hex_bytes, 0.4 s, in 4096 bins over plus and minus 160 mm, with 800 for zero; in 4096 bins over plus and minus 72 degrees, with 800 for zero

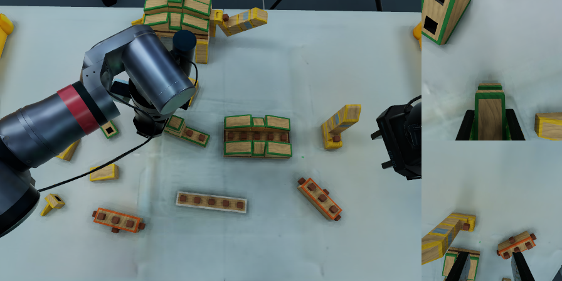R 330 471 125, 0 100 0, 16 0 -99, 47. L -121 579 229, -17 98 7, 37 0 93, 31. Camera 623, 1 96 29, 100 -1 0

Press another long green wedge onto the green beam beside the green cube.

8008008008008008000187F0809855800800800FFF
